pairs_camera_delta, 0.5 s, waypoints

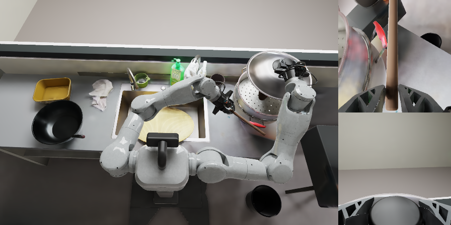R 586 -252 940, 19 -79 58, 98 17 -9, 50. L 341 -8 1030, 70 49 52, -61 79 9, 13. Camera 1191, 0 -46 -89

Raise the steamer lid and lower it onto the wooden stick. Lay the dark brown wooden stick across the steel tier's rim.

R: position x=+0 y=+0 z=-1 rotation rx=+0.3 ry=+0.0 rz=-0.1 grip=-42 | L: position x=+24 y=-44 z=-20 rotation rx=+4.6 ry=+0.7 rz=-5.8 grip=-13
